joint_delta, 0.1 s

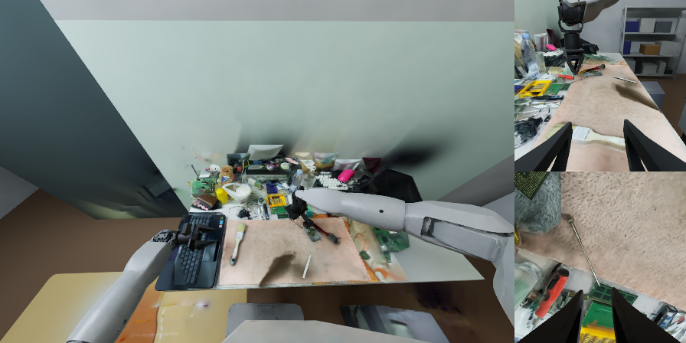R joints -62 -42 97 91 62 54 45, 526 -138 57, 0 1 -100, -47 88 1, 27. L joints -11 41 -8 -85 40 -20 84, 396 257 128, 6 -100 0, -100 -6 1, 50. Torso joints -205. Base. Camera 157 59 801, 69 0 -72, 0 -100 0

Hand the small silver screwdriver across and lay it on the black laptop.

R504500502492510500492501 L500500500500500500500499 B500500500
